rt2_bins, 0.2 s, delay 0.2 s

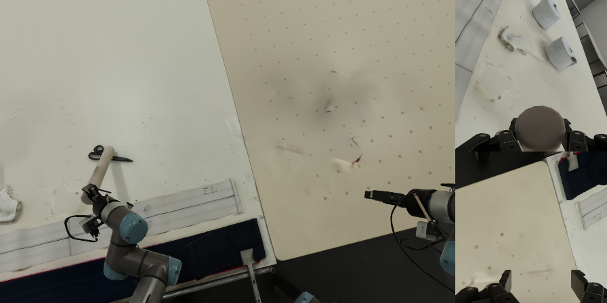R 447 -493 372, 30 30 -91, 29 88 38, 75. L 639 436 225, 53 66 -54, 68 5 73, 51. Camera 424 -1 1175, 29 -8 -95, -18 -98 3

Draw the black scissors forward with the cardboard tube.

0 128 128 128 128 128 128 40 130 128 137 128 127 128 224
